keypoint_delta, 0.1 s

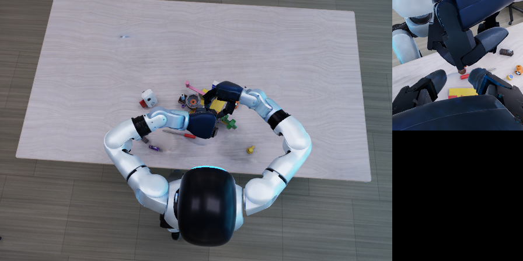R 59 781 246, -43 66 -61, -86 -9 50, 28, tips -17 72 127, -17 109 126, -51 51 53. L 33 803 218, 18 87 46, 87 8 -48, 17, tips 1 71 125, 2 94 130, 43 43 56. Camera 996, 0 97 23, 100 0 0

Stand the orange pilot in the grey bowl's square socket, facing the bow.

R491497492500506507507507501t500500500i500500500m500500500 L500500500486499508514501492t500500500i500500500m500500500
